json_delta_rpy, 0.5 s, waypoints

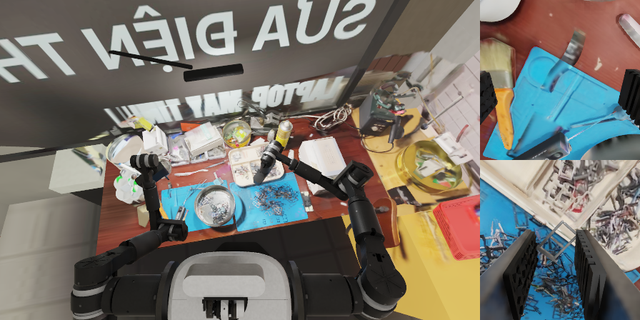R 517 -145 109, 13 -3 -99, 78 -61 12, 24. L 484 415 113, 2 -4 -100, 64 -76 4, 80. Camera 72 -38 1249, 43 2 -90, 0 -100 -2

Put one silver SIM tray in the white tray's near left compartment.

{"right": {"position": {"x": 10.4, "y": 95.0, "z": 40.0}, "rotation": {"roll": 1.5, "pitch": 7.5, "yaw": -26.4}, "grip": 0.26}, "left": {"position": {"x": -0.2, "y": 2.0, "z": -0.1}}}
